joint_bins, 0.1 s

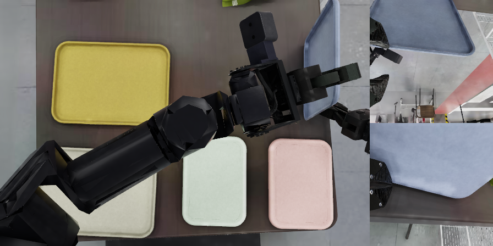R joints -31 -42 66 -36 -77 10 37, 448 -369 -141, 52 48 -71, 18 -87 -46, 2. L joints -48 1 -66 -77 125 13 38, 450 -310 174, 26 -79 -55, 5 -56 83, 44. Camera 300 -8 851, 10 -1 -99, -4 -100 1

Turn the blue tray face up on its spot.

128 128 128 129 128 128 129 48 117 128 113 130 141 118 121 120
